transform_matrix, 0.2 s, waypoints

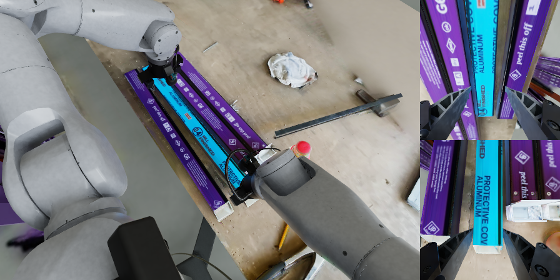R 302 146 22, -3 31 -95, 99 12 0, 46. L 246 566 62, -2 21 -98, -99 -11 -1, 63. Camera 103 -13 735, 23 42 -88, 87 -49 0
right matrix: -0.110 0.993 -0.034 0.302 0.944 0.115 0.310 0.146 0.312 0.002 -0.950 0.022; gripper: 0.046
left matrix: 0.112 -0.994 -0.017 0.246 -0.971 -0.113 0.209 0.566 -0.210 -0.007 -0.978 0.062; gripper: 0.063

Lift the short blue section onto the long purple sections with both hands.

right matrix: -0.116 0.993 -0.039 0.295 0.943 0.122 0.309 0.146 0.312 -0.001 -0.950 0.021; gripper: 0.030
left matrix: 0.128 -0.992 -0.020 0.246 -0.969 -0.130 0.210 0.566 -0.210 -0.007 -0.978 0.059; gripper: 0.055
